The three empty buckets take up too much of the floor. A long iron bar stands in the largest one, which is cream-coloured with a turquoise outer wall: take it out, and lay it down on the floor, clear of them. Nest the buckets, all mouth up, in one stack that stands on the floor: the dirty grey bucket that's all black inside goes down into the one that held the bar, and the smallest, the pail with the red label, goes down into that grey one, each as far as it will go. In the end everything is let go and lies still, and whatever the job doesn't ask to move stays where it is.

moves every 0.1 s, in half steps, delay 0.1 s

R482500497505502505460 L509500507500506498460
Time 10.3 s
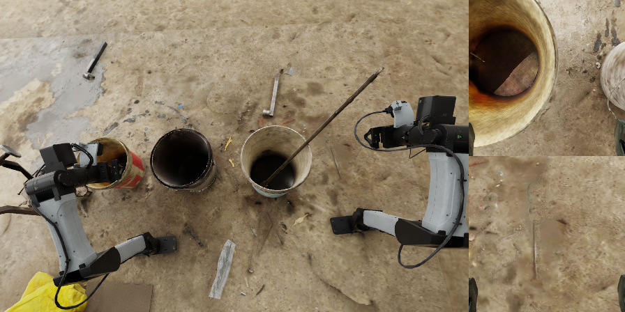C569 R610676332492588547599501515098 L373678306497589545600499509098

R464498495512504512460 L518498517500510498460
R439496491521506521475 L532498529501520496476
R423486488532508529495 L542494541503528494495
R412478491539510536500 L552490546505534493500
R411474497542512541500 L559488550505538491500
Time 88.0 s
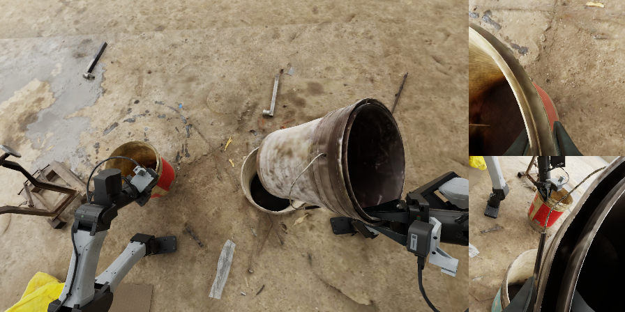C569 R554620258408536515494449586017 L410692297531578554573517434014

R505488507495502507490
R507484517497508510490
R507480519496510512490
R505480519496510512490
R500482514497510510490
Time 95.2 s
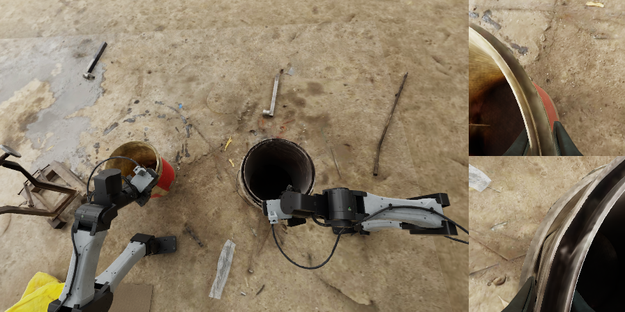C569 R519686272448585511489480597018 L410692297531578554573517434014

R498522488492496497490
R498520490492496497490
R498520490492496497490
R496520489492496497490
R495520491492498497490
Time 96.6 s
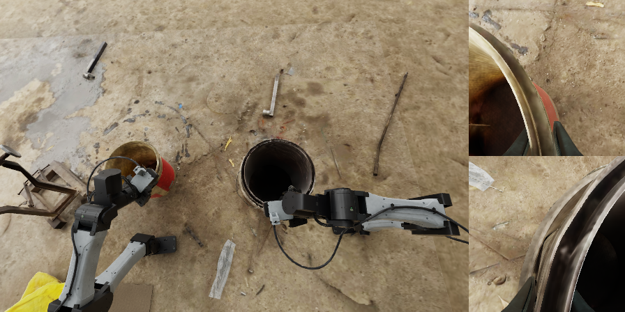C569 R520686271447584510486480597018 L410692297531578554573517434014

R497520491491502495517 L547484469500518502490
R522538477476506482508 L557476458502520502490
R532540477473510480505 L560470449504522503490
R538544474471508477500 L557464448506520501490
R538542474473508478500 L543466458506514501490
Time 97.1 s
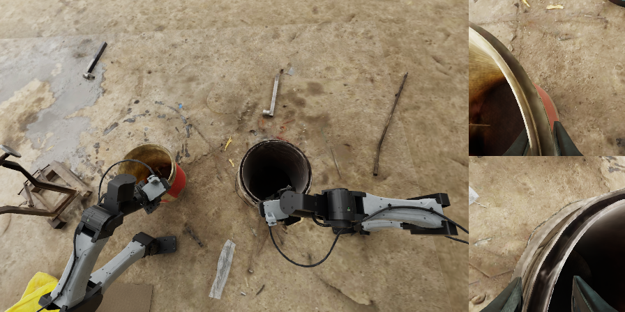C569 R514683274440578516486470594035 L423692288540579545557517420014

R545524472475506478500 L539474457506512503490
R547506473479504479500 L539480455504512503490
R546488475483502481500 L535484457503512505490
R550462475486500486500 L537484455502512502490
R557450474488498486500 L537484455504510503490
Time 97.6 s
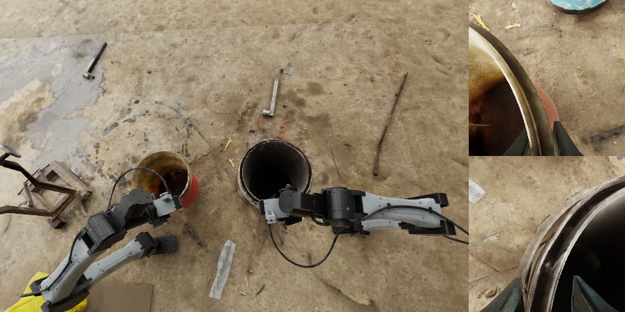C569 R516683273443581513488476596035 L435690275549579536539517409014

R559450473488498484500 L537486459504510503490
R565456461488494484500 L539486457504510501490
R570468452487492480500 L541488460504508503490
R571476444487490480500 L540490464506506503490
R573484432487486480500 L544490462506506501490
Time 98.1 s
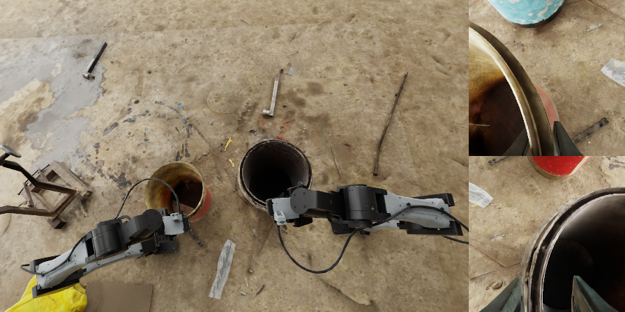C569 R520670271441580511487477596035 L445689261555580525520516403014

R574494424485482479500 L546488465508506499490
R575502422485480479500 L547486469508506499490
R579500423486480484500 L553484468509506497490
R582496424486478486500 L556482464511506496490
R584492426486480488500 L554484464511504496490
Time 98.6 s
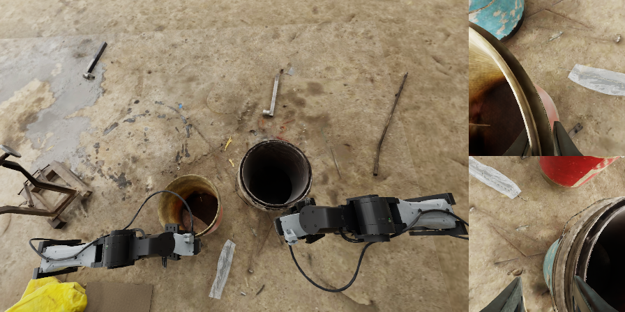C569 R525668259444583502475480595035 L454690247557581514502515401014

R589498431486480486511 L554484462511504496490
R589504431486478484511 L554484462511504494490
R589510437487478482506 L554484466511502496490
R594512440489478482508 L556486464511502494490
R596512440489478480507 L558486462513502494490
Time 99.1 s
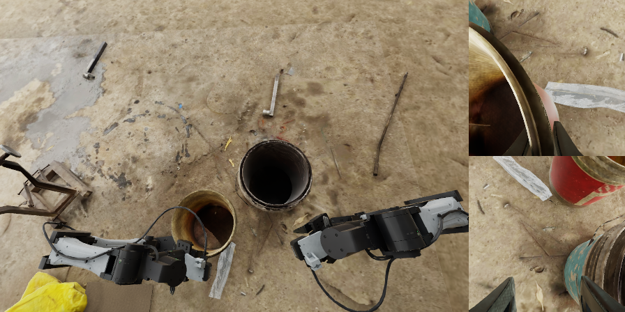C569 R534665246444582491461484591048 L464690233559580505487516402014

R598512444489478480500 L556486464513502494490
R599512450489478480500 L562486465513502494490
R602514455491478480500 L566486466513504492490
R601514459491478478500 L567486470514502490490
R594512468493480479500 L572490468514504488490
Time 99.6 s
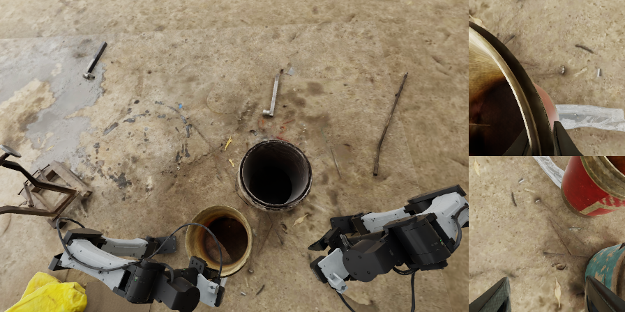C569 R543665236447582480449487585053 L473690220560580499477517404014

R586514477493484479500 L578492469514506488490
R579516484495486479500 L577492475514508488490
R568516492495492481500 L584498480514508486490
R557514499497496481500 L588502481515510484490
R550514504499498482500 L577502485512510486490
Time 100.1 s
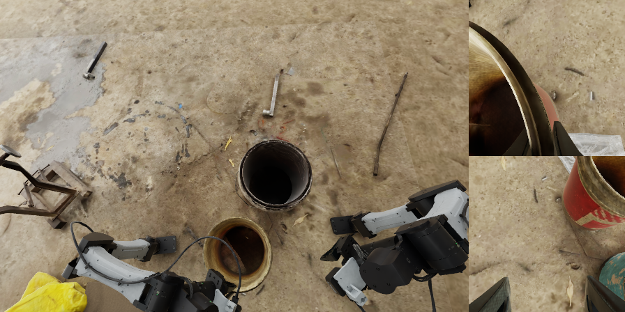C569 R551665230451583473440490579053 L487692210562578495467520408014

R548514503498498484500 L581508486512512486490
R546514505498498484500 L585512489511512483490
R546514505498498484500 L580516492511510483490
R542510506498498486500 L575518497509508483490
R532510505500498488500 L560516507508504485490
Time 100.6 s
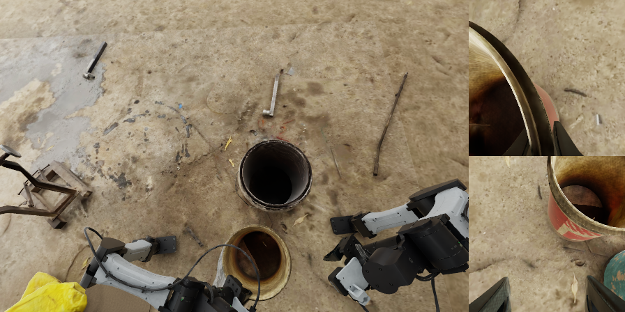C569 R554666230453584472439493579053 L498700204564576491458524412014

R522508503502498490500 L547518513508500487490
R512508502501498494500 L534524515508498489490
R504504501 L528534516507496493490
L524536518507496495490
L524534518507496495490
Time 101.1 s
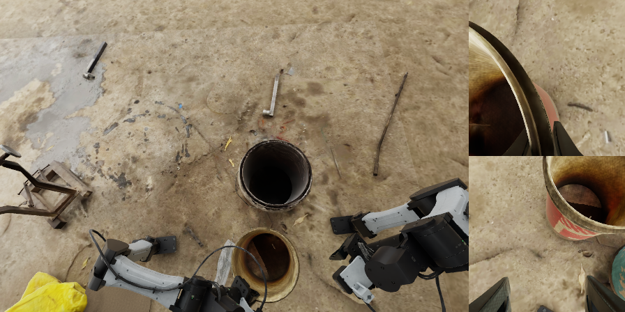C569 R558667230458586471438496578053 L503704203567574488456527414014

R496500501 L522520517507494495490
L522508517505494493490
L522508517505494493514
L522508517505494493509
L520510517505494495506
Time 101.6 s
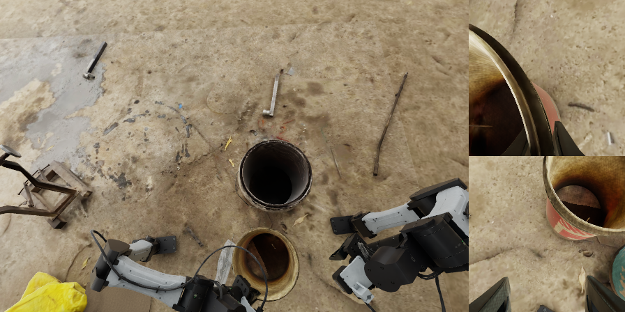C569 R558667230458586471438497578053 L505705203569571489456529415019

L498532516503494509500
L485544518504494517500
L483546518503494519500
L483546516503494519500
L483544516504494517514
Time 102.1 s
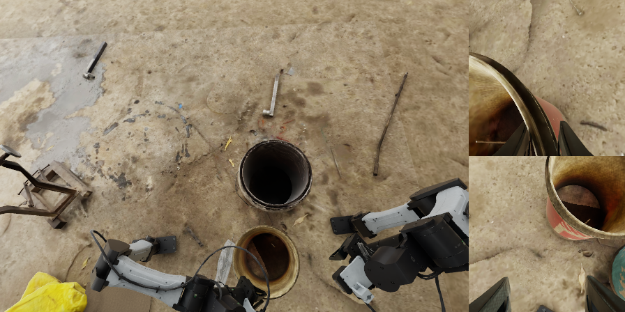C569 R558667230458586471438496578053 L508702203574566489458532415022

L486540514504494517514
L489530506502496510507
L495508493
L500496490
L500494490
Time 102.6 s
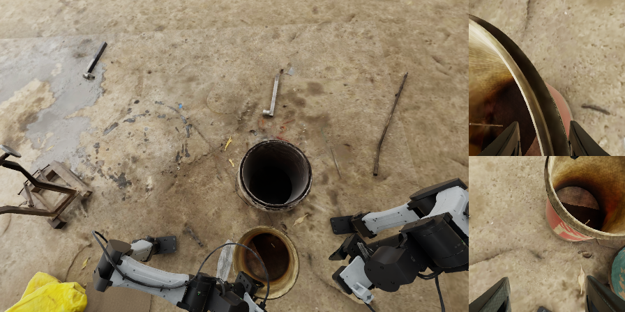C569 R557667230458586471438496578053 L506708207569572494459531414035

L489472490
L481452493
L465428501
L457400506
L457384506495502491500
L454386521496498489500
